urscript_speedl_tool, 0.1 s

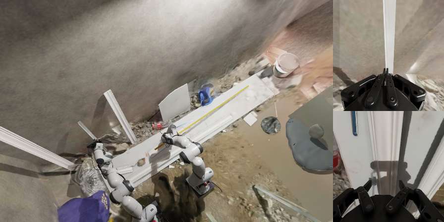R -73 2326 602, -22 96 -18, 62 -1 -79, 88. L -824 2053 546, -45 53 72, 85 -1 53, 4. Camera 2371, -3 92 39, 100 3 0

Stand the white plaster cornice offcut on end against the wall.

speedl(in_tool([0.000, 0.000, 0.000, 0.00, 0.00, 0.00]), a=5) # right
rq_move(1) # right
speedl(in_tool([-0.007, 0.002, 0.006, -0.03, 0.00, 0.00]), a=5) # left
rq_move(254) # left
